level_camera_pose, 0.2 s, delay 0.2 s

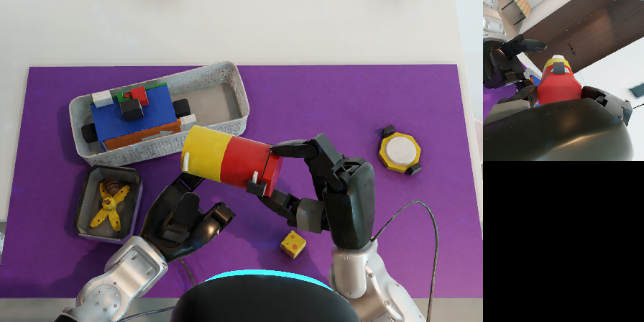R 26 649 250, -94 -1 34, 18 -87 46, 56, tips -32 47 137, -32 111 128, -56 41 57. L -56 681 258, 45 -82 34, 32 51 80, 79, tips 11 38 133, 9 129 136, 44 42 57. Camera 855, -1 93 37, 100 1 0
R507662312406499534518413546056t500500500i500500500m500500500 L486670315545418534532551580079t500500500i500500500m500500500

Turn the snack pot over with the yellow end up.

R507662312406499534518413546011i500501500 L488667316544422545532561573084t500501500i500499500
